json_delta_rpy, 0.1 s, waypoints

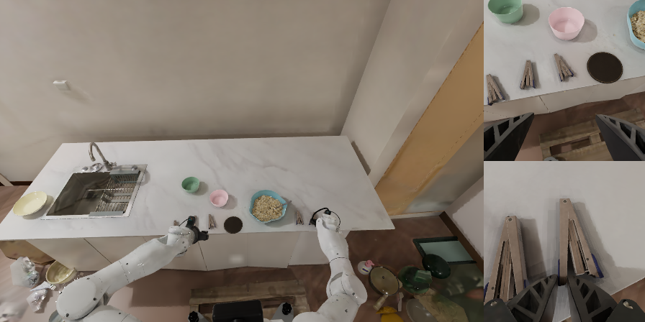R 571 -508 15, 47 -24 -85, -46 -89 0, 7. L 476 175 219, 55 -15 -82, -25 -97 0, 59. Camera -65 -10 1250, 69 -4 -72, -8 -100 -2

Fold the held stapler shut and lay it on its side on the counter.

{"right": {"rotation": {"roll": -0.5, "pitch": 0.3, "yaw": 0.5}, "grip": 0.26}, "left": {"position": {"x": 0.6, "y": -0.5, "z": 0.1}, "rotation": {"roll": 0.0, "pitch": 0.3, "yaw": -0.8}, "grip": 0.79}}
